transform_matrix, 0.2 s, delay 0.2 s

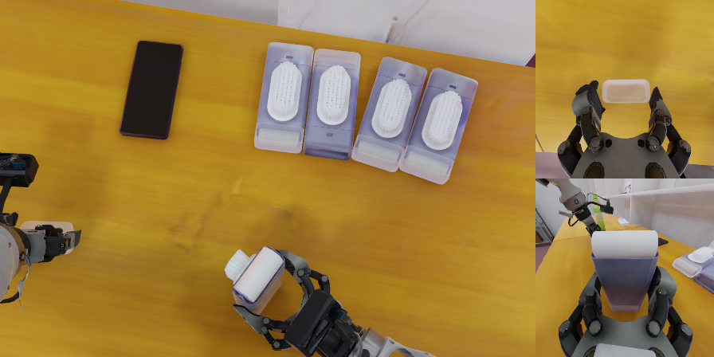R 352 84 105, 43 91 0, 91 -43 0, 82. L 363 400 41, 36 6 -93, 16 -99 0, 81. Camera 228 45 882, 32 6 -95, 20 -98 0
right matrix: -0.001 0.905 0.425 0.352 -0.001 -0.425 0.905 0.084 1.000 0.000 0.001 0.105; gripper: 0.082
left matrix: 0.917 0.164 0.364 0.363 0.152 -0.987 0.059 0.400 0.369 0.001 -0.929 0.041; gripper: 0.081

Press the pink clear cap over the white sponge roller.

right matrix: 0.000 0.905 0.426 0.352 0.000 -0.426 0.905 0.084 1.000 0.000 0.000 0.105; gripper: 0.041
left matrix: 0.983 0.162 0.083 0.353 0.162 -0.987 0.011 0.384 0.084 0.003 -0.996 0.044; gripper: 0.041
